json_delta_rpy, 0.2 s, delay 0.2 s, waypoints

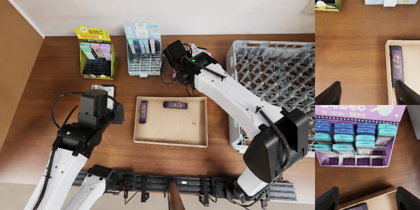R 399 -68 170, 52 -21 -83, -29 -95 6, 61. L 258 224 175, 64 2 -77, 2 -100 -1, 53. Camera 40 10 750, 37 9 -93, 5 -100 -7

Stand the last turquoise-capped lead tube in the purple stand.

{"right": {"position": {"x": -4.6, "y": 0.9, "z": 13.1}, "rotation": {"roll": 2.3, "pitch": -2.1, "yaw": -0.3}, "grip": 0.66}, "left": {"position": {"x": 0.7, "y": 0.1, "z": 0.1}, "rotation": {"roll": 0.2, "pitch": 0.2, "yaw": 0.0}, "grip": 0.58}}
